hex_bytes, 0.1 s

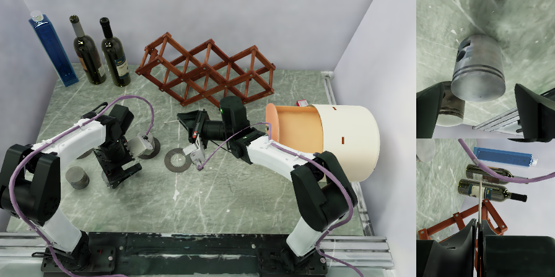R -51 738 515, -94 27 21, -26 -96 7, 2. L -271 884 400, -1 100 -1, 55 -1 -84, 82. Camera 944, 4 85 52, 100 -4 0

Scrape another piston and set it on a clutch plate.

800800800800800800FFF8008008008008008000C4
